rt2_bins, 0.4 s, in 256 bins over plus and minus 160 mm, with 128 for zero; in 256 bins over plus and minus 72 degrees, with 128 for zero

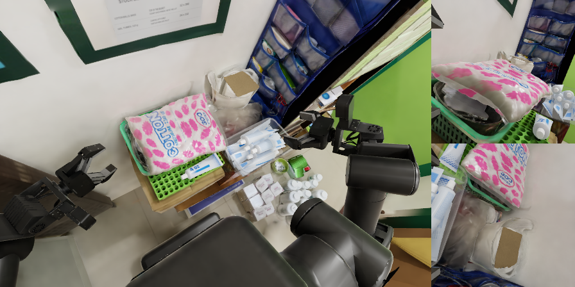R 255 -439 248, 76 30 -58, 36 -93 -1, 107. L 437 74 170, 33 -93 -18, -32 7 -95, 89. Camera 171 -8 750, 25 -34 -91, -51 -84 18

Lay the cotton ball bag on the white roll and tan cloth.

0 128 128 128 128 128 128 0 125 104 116 150 112 101 43
